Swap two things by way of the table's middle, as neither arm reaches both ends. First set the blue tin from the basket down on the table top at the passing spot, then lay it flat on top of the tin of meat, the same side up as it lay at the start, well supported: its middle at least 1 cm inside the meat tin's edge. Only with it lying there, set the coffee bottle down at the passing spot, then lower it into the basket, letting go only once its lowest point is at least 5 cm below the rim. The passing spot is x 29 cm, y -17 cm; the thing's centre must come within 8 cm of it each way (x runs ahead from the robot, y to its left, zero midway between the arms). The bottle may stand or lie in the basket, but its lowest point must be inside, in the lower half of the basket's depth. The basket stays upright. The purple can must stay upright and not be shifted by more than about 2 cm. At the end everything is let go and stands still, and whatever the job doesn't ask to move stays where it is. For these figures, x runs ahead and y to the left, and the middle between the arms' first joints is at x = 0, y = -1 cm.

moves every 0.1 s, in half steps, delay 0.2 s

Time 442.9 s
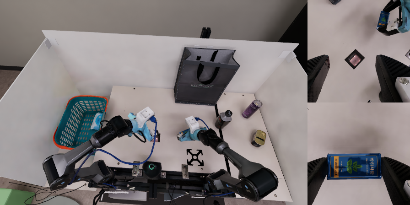C555 R557725352482587546593500536078 L503685346549579538562500422069

R624476435494574498490
R616478444494576500490
R611480454496576500490
R607480460498574500490
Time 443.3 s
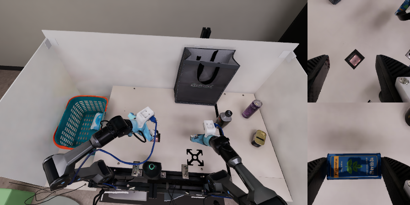C555 R579719342504588547600500492078 L503685346549579538562500422069

R604478469500574498490
R602474475500574498490
R603472483502574498490
R605474486502574498490
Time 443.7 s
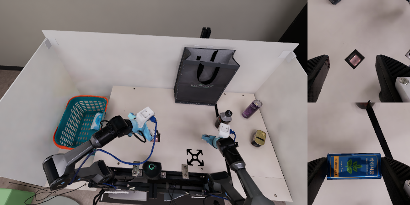C555 R596717337523589540588499452078 L503685346549579538562500422069

R614478492500574498490
R620480497498574498490
R635478508500574498490
R646478520502572498490
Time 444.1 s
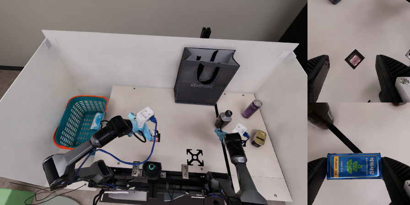C555 R614714336538589527560499420078 L503685346549579538562500422069

R655478535504566496490
R660478545504560494490
R650478547504550494490
R639480544504544494490
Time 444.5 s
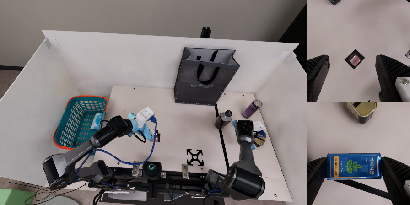C555 R635713340544589511528498404078 L503685346549579538562500422069

R608482530502534494490
R583484518500528496490
R548486503498516496490
R524488492498510498490
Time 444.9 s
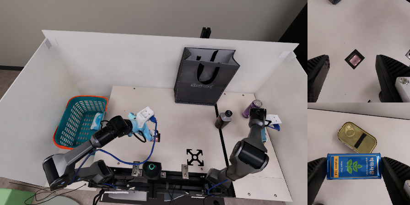C555 R656712350548587503506500400078 L503685346549579538562500422069

R507490489498506498490
R505490490
R505490490
R503490490
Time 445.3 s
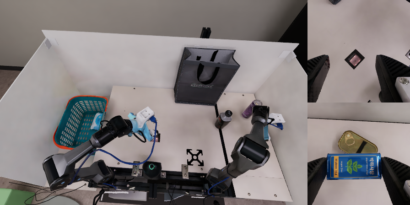C555 R660711351549587500501500400078 L503685346549579538562500422069

R503490490
R503490490
R503490490
R503490490
R503490492
R504492496
R502494498
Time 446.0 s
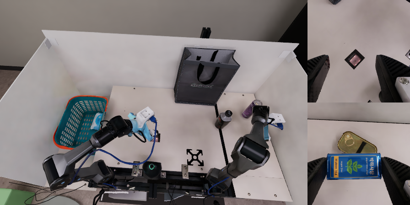C555 R660711350549587499500499400078 L503685346549579538562500422069

R502496500
hold
hold
hold
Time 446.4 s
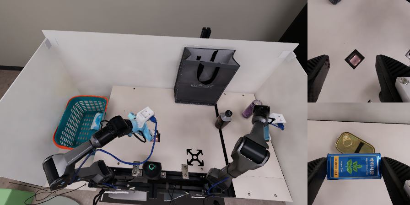C555 R660711349549587498499498400078 L503685346549579538562500422069

R512512501
R526526500
R540546501
R548562505
R543568507
R532568506
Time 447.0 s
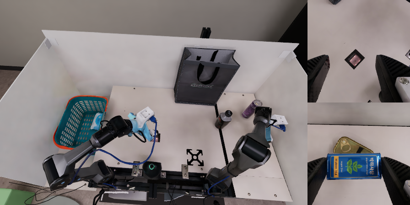C555 R665714349550587498497499400078 L503685346549579538562500422069

R519558507
R508552505
R502534506
R500522504
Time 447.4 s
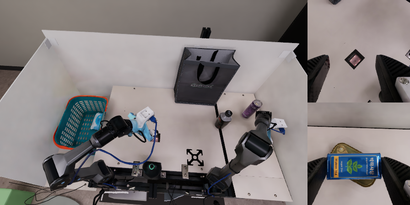C555 R670724349550587497498498400078 L503685346549579538562500422069

R498512502
R498510502
R496512502
R496510502
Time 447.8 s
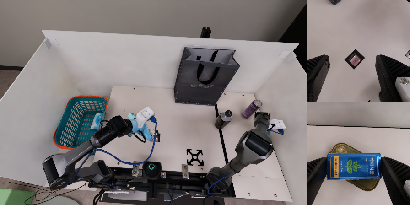C555 R671726349550587498498498400078 L503685346549579538562500422069

R496510502
R496510502
R496510502
R496510502
R498508502
R498506502
R500504502
R498504500
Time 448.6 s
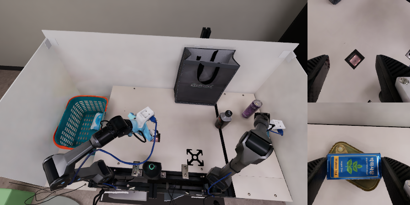C555 R671726349550587498499499400078 L503685346549579538562500422069

R498504500
R498504500
R498504500
R498504500
R498504500
R498504500
R498504500
hold
R498504500500500502517
R498504500500500502517
R500502500500500502514
hold
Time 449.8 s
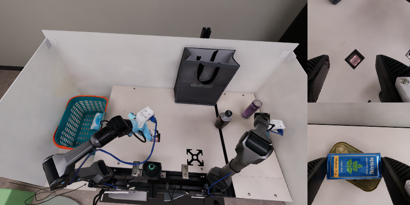C555 R670727349550587498499499400092 L503685346549579538562500422069

hold
hold
hold
R492480501
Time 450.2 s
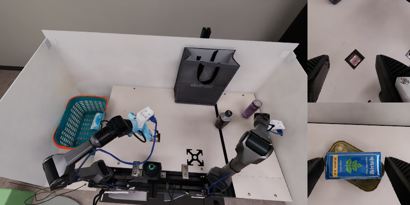C555 R670727349549587498499499400093 L503685346549579538562500422069

R484460501
R464430505498492500500
R448406508498486498500
R423390520500468500496
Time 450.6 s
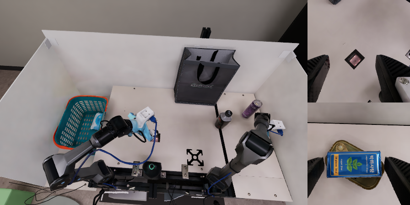C555 R669725349549587499499500400093 L503685346549579538562500422069

R406384527500452500500
R396388531498440502493
R392392534498434500495
R392398536500430498493
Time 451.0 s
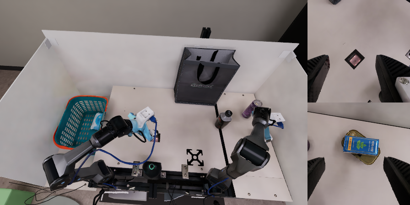C555 R655706353547588510521499402088 L503685346549579538562500422069

R394400534504430496495
R396412533506430494494
R396424533505430492500
R396448533504430494494
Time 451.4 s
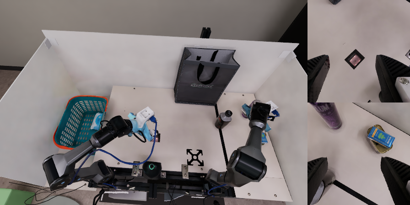C555 R641693358542587526552500415081 L503685346549579538562500422069

R398464531502430496495
R406492529500436498494
R414512524498440498500
R429528519498452498500
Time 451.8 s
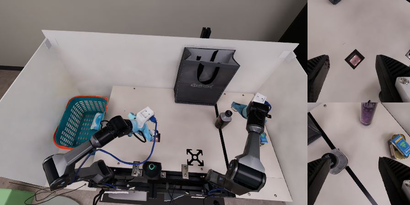C555 R623685364529585544583500444073 L503685346549579538562500422069

R443532520502462498500
R465518515506478498500
R483504509506488498500
R490492507506494498500
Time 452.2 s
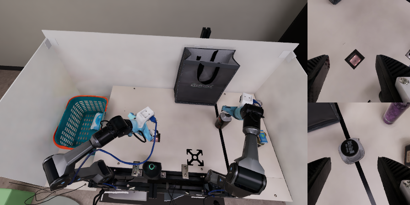C555 R614691366518587547593500464072 L503685346549579538562500422069

R494490504504496498500
R494490502
R494490502
R494490502
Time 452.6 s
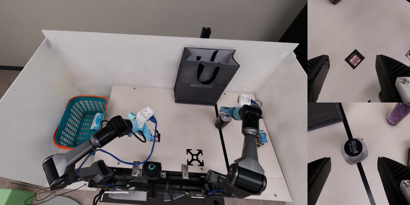C555 R614691366518586547594499465072 L503685346549579538562500422069

R494490502
R494490502
R494490502
R494490502
R494490502
R494490502
R496492502
R498494502
R498496502
R498496502
hold
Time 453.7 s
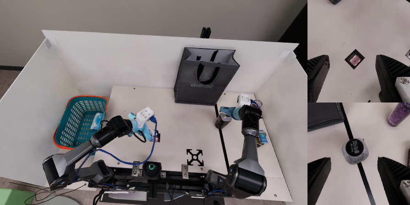C555 R613691366518586548594499466072 L503685346549579538562500422069

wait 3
R505514514
R510530525
R512546533
R515562537
R515564537
R515562535
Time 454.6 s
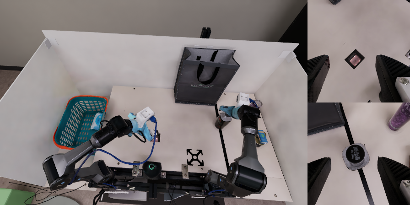C555 R614694370519584550594499466072 L503685346549579538562500422069

R510544523
R505528510
R500516502
R500514500
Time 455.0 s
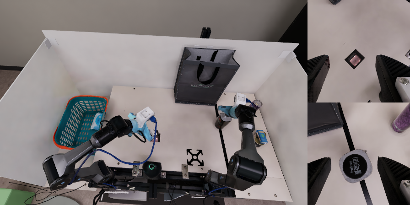C555 R616701376519584550594499466072 L503685346549579538562500422069

R500514500498500500460
R500514498498500500460
R500514498498500502460
R502512498496500502462
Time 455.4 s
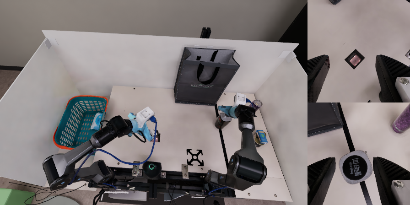C555 R616701376519584550594499466048 L503685346549579538562500422069

R500512498496500502463
R500512496496500500463
R500512496
R500512498
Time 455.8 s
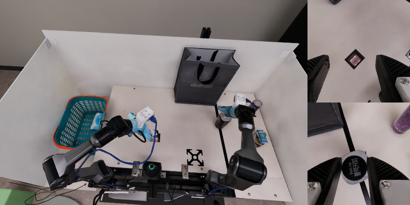C555 R616701376519584551594499467038 L503685346549579538562500422069

R500512496
R502512496
R502512496
R502512496
R502512496
R500512496
R500512498
R500512498
R502510498
R502512496
R500512496
R500512498
R490496495498498502490
R481480491
R455462483498490502490
R432444477498482500490
R404448471500472500490
R381462466502466500490
R369480463500460500490
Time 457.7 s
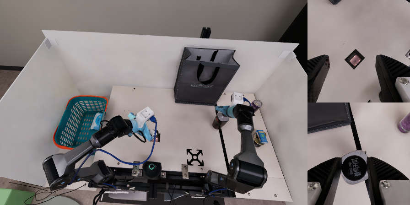C555 R606695373514585551597499476038 L503685346549579538562500422069

R363496460498456500490
R365504458498454500490
R365504458498452500490
R367502459500452500490
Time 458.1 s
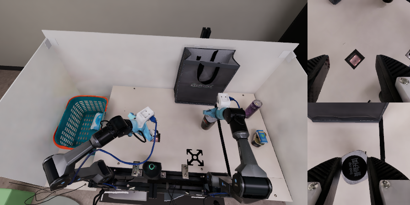C555 R586692369502584554600499498038 L503685346549579538562500422069

R367502459500450500490
R375504461500454500490
R383506464500456498490
R414522474502468500490
